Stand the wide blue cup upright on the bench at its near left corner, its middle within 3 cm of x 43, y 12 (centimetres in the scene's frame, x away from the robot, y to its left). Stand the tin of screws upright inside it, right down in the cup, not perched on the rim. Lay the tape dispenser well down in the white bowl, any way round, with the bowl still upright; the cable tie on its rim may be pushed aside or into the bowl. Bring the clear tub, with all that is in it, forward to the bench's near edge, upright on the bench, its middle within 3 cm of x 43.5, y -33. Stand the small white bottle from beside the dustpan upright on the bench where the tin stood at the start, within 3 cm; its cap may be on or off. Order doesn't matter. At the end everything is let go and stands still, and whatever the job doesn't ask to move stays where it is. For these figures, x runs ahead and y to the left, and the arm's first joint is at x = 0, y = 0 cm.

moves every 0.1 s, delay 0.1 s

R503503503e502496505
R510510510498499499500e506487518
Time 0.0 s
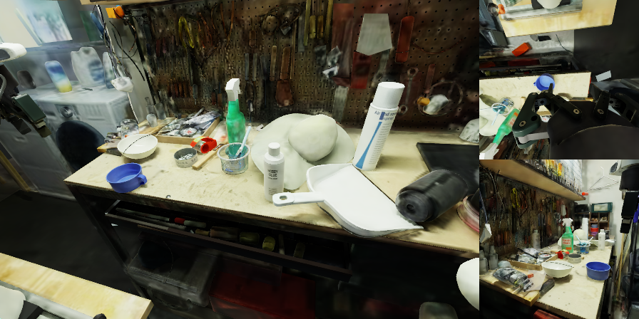C533 R369552376507599509408503538087e346471252

R520522521497499498500e512476538
R532537533495497497500e520464563
R541552542493496497500e527458586
R545565545491495497500e532459604
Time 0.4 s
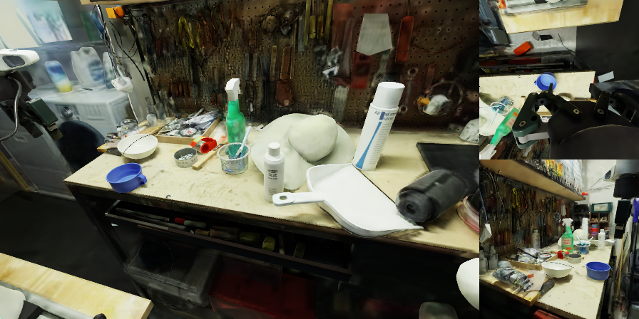C533 R374558380510599507407506537087e349466261

R545573544490495497500e535466613
R542575538491494497500e534477611
R536568531492494498500e529487598
R527551523494496499500e522495573
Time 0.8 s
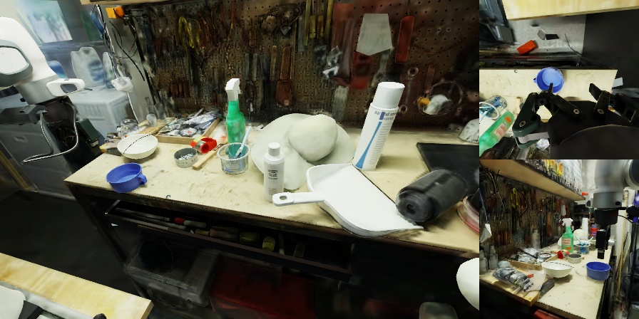C533 R385578389512599499406512532087e357457286

R518529517497497499500e513499545
R512511512
R509500509
R507496506502498498500
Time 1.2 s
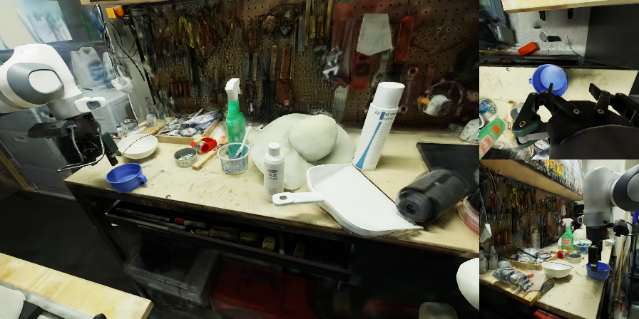C533 R389589393512599494405513529087e362456302

R507495505502498498500
R507496504
R506497503
R504498501
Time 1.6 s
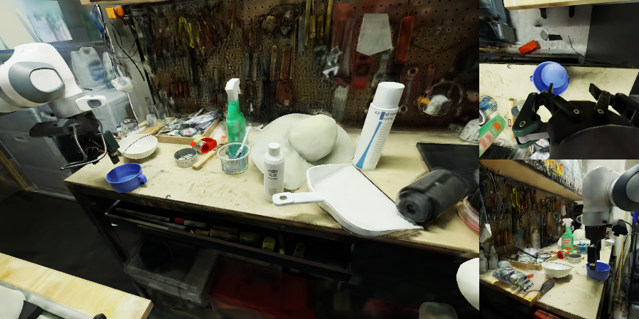C533 R390588394513599495405514528087e362456302

R502499500
hold
hold
hold
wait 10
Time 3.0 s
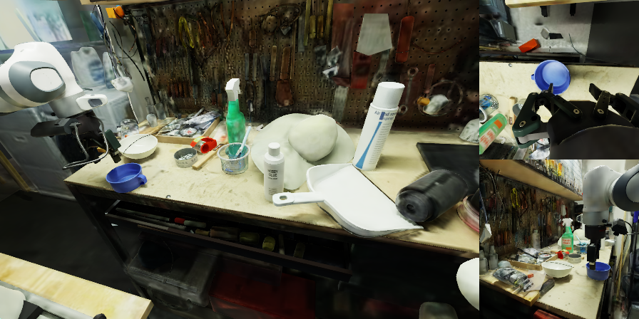C533 R391588394514599496405514528087e362456302

hold
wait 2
R500509499500500500460
R501519498500500500460
R503529497500500500460
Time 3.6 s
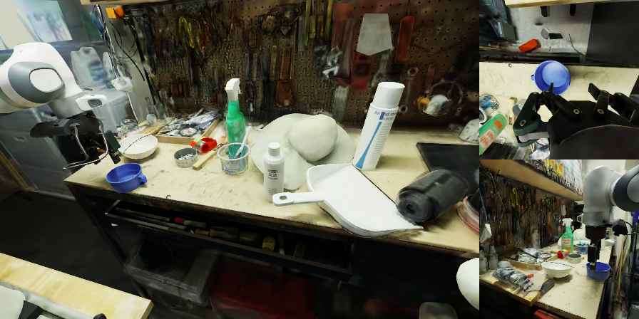C533 R391589394514599496405514528080e362456302

R504535498499501500460
R504531500499501501470
R503523503499502500479
R502514504499502500488
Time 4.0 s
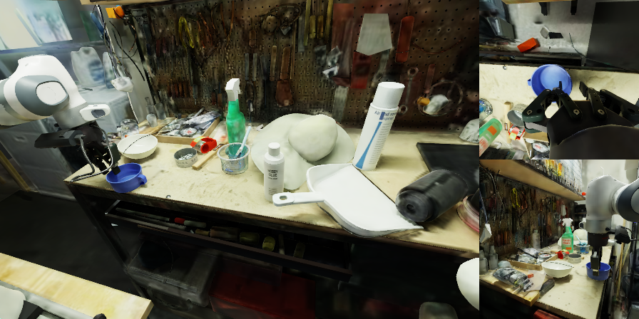C533 R391595392513599497404514526043e363456305

R502508505
R501505505
R502504505500503500464
R502504505500503500464
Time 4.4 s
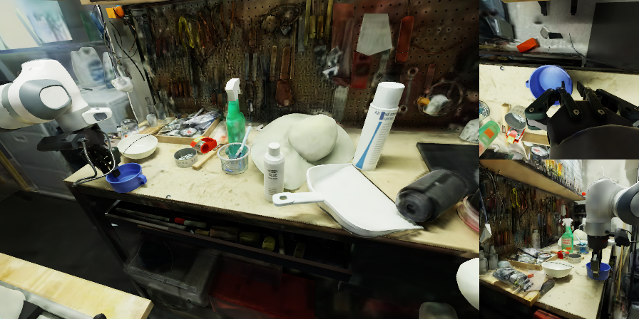C533 R392597392513599497404514526034e364456308

R502504505499502500466
R501504504499501500476
R501503503499501500485
R500502502499501500494
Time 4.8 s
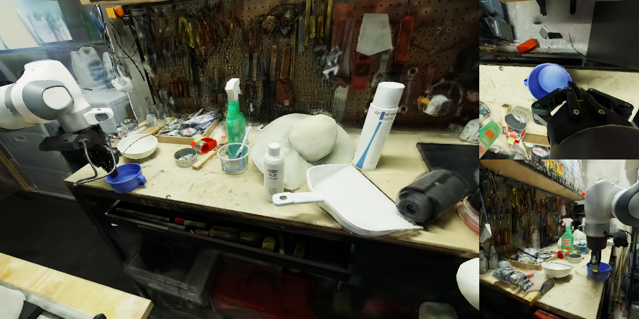C533 R392598393513599496405513528005e364457309

R500501500499500500495
R499501499499500500495
R499501498
R499501498
R499501498
R499501498
R499484498
R499467498
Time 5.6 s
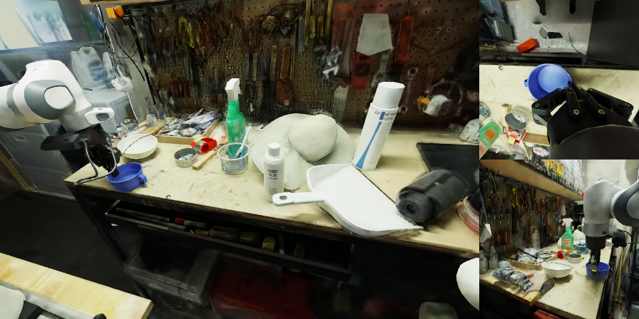C533 R392598393513599496405513528005e364457309

R499467498
R497471499
R494479497
R492486495
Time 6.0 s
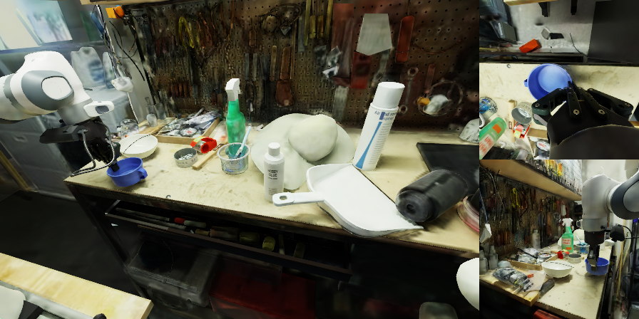C533 R394593394514599495406515529005e363456307

R492489495
R492490495
R493490496
R495493497
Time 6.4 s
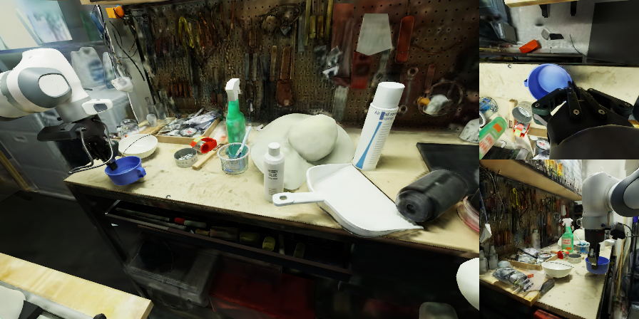C533 R393591394514599495405515529005e363456305

R497496497
R498500497
R499502498
R500502499
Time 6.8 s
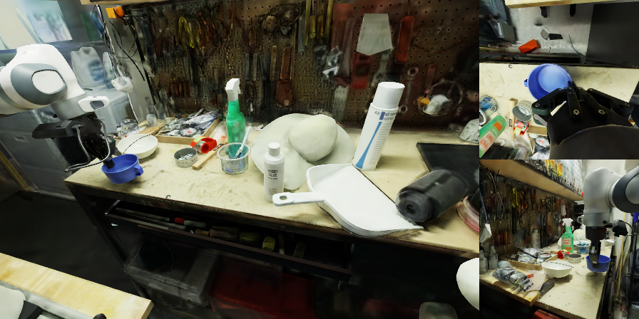C533 R392589393513599496405514528005e362456302

R501502501
R501501502
R501501502
R501501502
R501501502
R501501502
R501501502
R501501502
R501501502
R501501502
R501501502
R501501502
R501501502
R491498506
R482494511
R469495517
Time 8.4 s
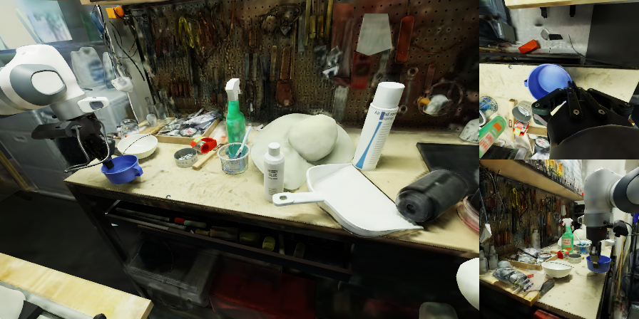C533 R391589393513599496405514528005e362456302

R459497520
R454500520
R453503519
R453504519498502499495
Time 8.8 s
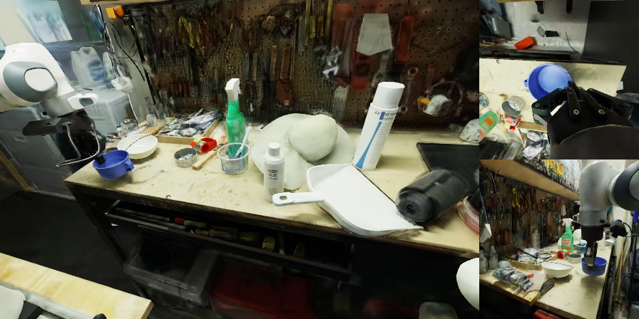C533 R380588399513599498404513526005e361456304

R455505519497502499495
R455507519497503499495
R456508518497503499495
R459509517497503499495
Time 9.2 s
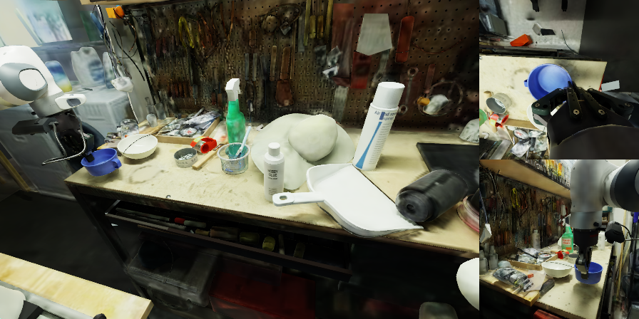C533 R367590406513599499404513526005e360457310

R469508512497503499495
R475509510497502499495
R481509507497502499495
R483509506497502498495
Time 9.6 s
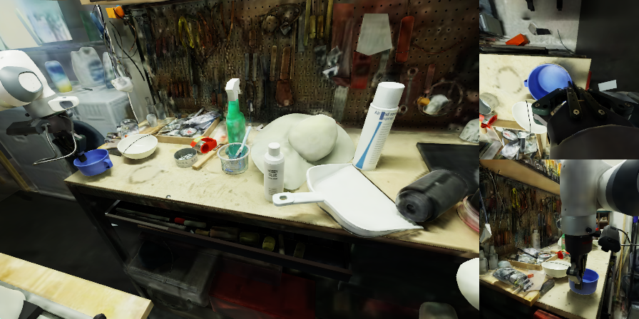C533 R357592410512599499404512527005e359458316

R485508505497502498495
R487507505498502498495
R492504503498502498495
R495505501498502497495
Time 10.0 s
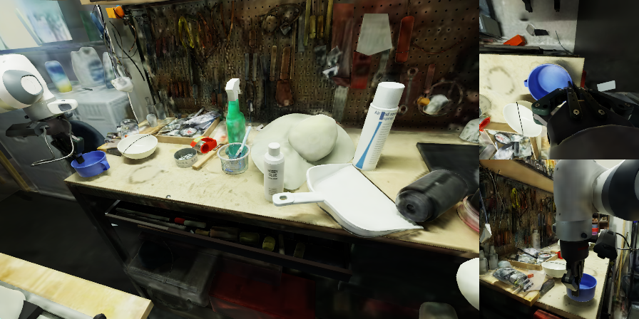C533 R352595412511599497404511527005e359459321

R497506500498501497495
R497507500499501497495
R497508500499501497495
R497507501499501497495
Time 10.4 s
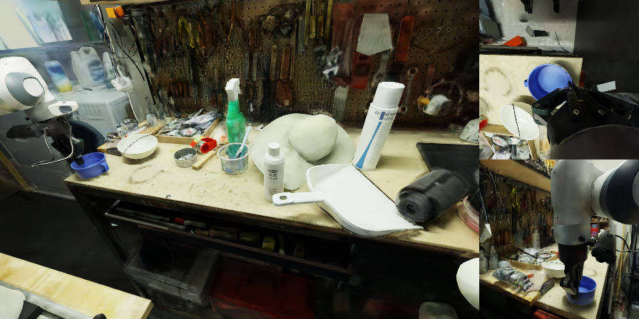C533 R351597412511599496404512527005e359460323

R497505502
R498503502
R499503501
R499503500
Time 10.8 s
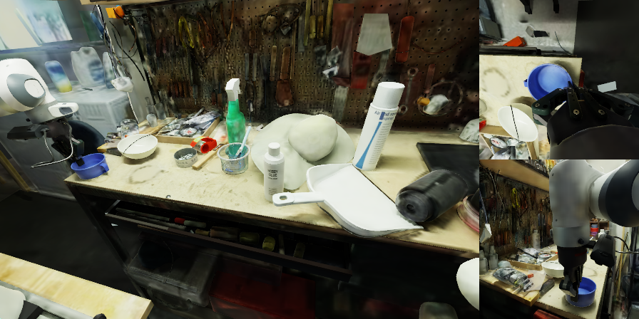C533 R351598412511599496405512528005e359460324

R499503500
R499503500
R499503500500500498525
R499502500500500499525
R500502500500500499523
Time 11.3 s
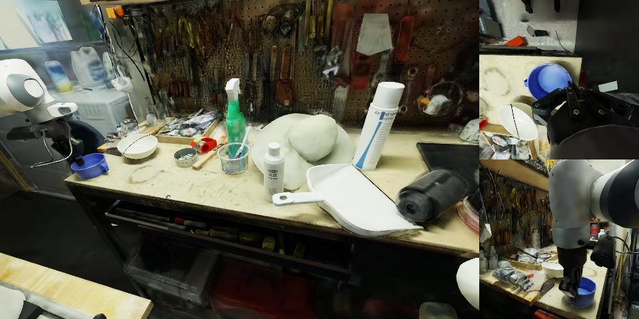C533 R350598413513599496405513528010e359460324

R500501500500501499514
R500499500500501499506
R500498500
R500497500
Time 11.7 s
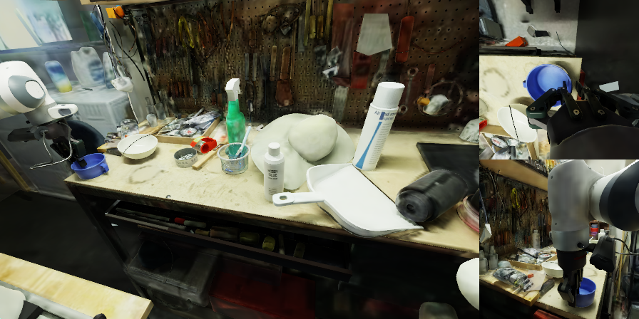C533 R350599413513599496405514528029e359461325

R501498499
R501498499
R501498498
R501498498
R501498498
R501498498
R501498498
R501498498
R501498499
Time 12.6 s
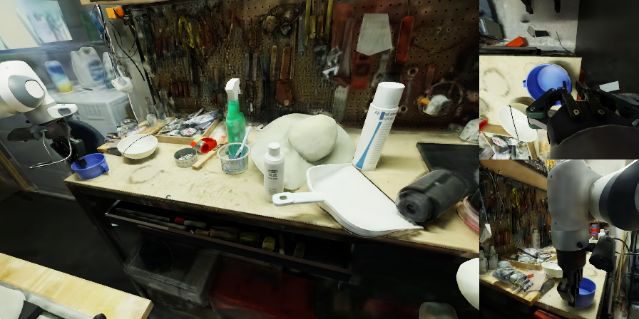C533 R350599413514599496405514528030e359461325

R501498499
hold
hold
hold
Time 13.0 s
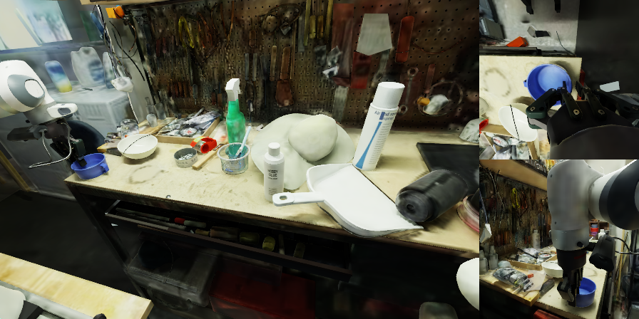C533 R350599413514599496405515528030e358460325

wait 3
R498490500
R497480500
R499463502
R501450504
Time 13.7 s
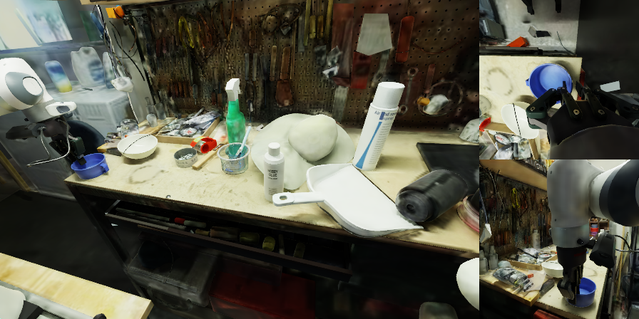C533 R351596413515599496405516529030e358460323

R514455506501501503500
R526466507501502504500
R536480507500503504500
R544493508500503505500
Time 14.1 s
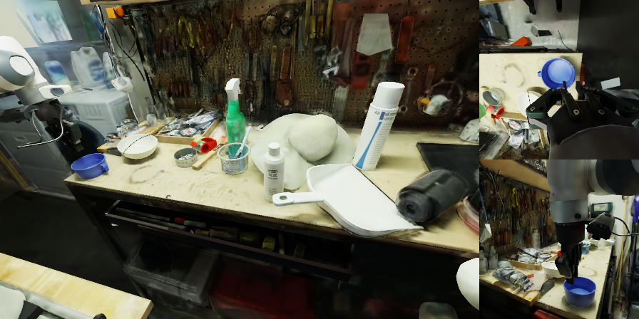C533 R355583414516599497406516531030e358458315

R546500509499504505500
R544504510500504505500
R544505512500504505500
R544507515501504505500
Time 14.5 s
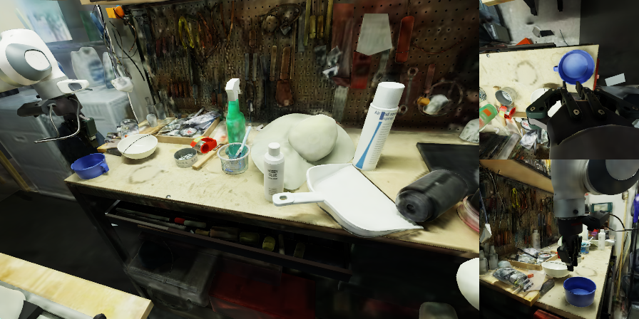C533 R370581415514599496408515536030e361457314

R543508517501503506500
R544510518501504506508
R545511520502504506508
R545511520502504505506
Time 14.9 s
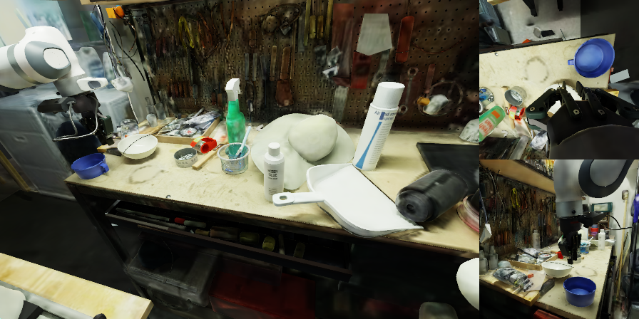C533 R383581416512599495410513541035e363458316

R546511521502503505507
R547512522503503505507
R547512522503504505505
R548512522503504504507
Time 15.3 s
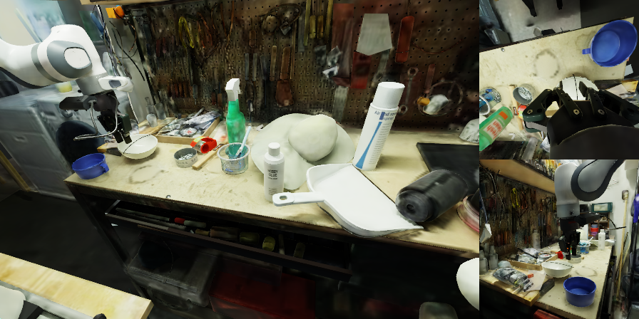C533 R397581418510599495412511546045e366459320

R549512522503504504507
R548512522503503504507
R549513522503504504507
R551513522503504504507
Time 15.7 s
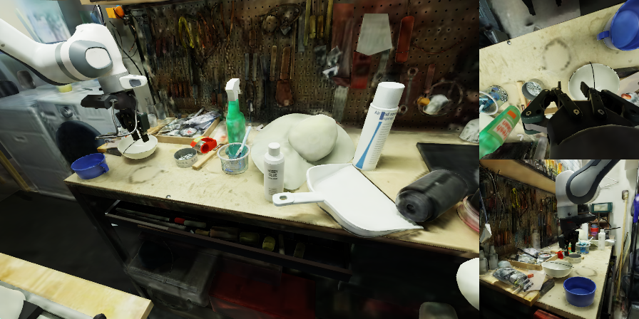C533 R410582421508600495415509551053e370461325

R550513521503504504505
R551513521503504504506
R552513520502504504507
R551513520502503504506
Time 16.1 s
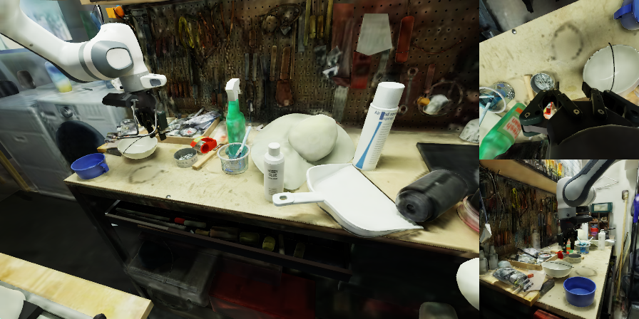C533 R424583424506600497418507556062e375464330

R551513519502503504507
R551513518501503505507
R548512517501503505506
R537512515501502504500
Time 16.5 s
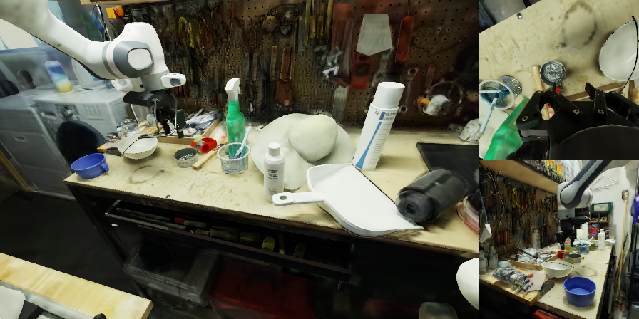C533 R438583427504600498421504561072e380467335

R532512514501502503507
R527512513501501503507
R525511512501501503507
R523510511501501503500
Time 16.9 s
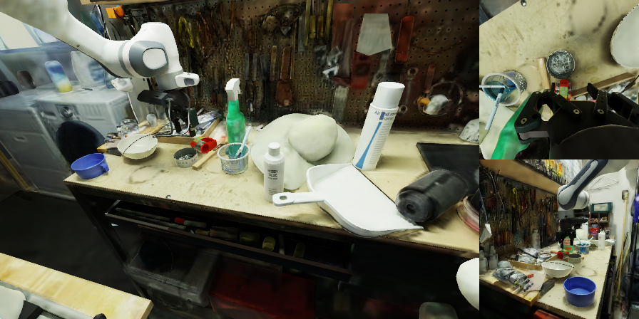C533 R447584429503600499423503563079e384471339

R521510509501500503500
R518511509501500503500
R516511508501499503500
R516511508501499503500
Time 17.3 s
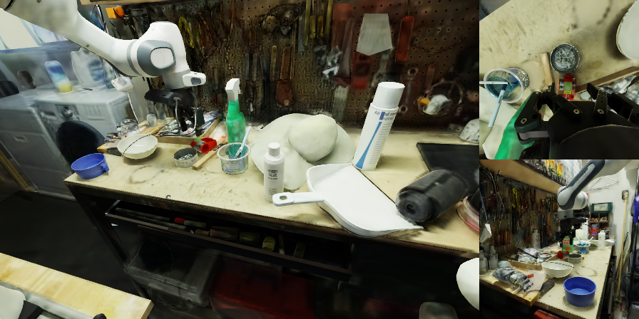C533 R452584430503600499424503565079e386473341

R515511507501500503500
R515511507501500503500
R512510506501499503500
R509510506501499503500
